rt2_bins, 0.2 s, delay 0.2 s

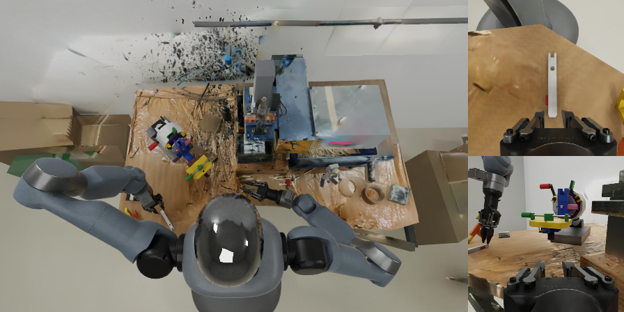R 300 -40 77, 36 92 -16, 93 -37 -1, 27. L 194 345 25, -24 -13 -96, -58 81 3, 27. Camera -16 -15 1283, 36 1 -93, -1 -100 -1

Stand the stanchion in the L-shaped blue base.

0 128 128 128 128 128 128 189 127 127 125 128 128 128 186
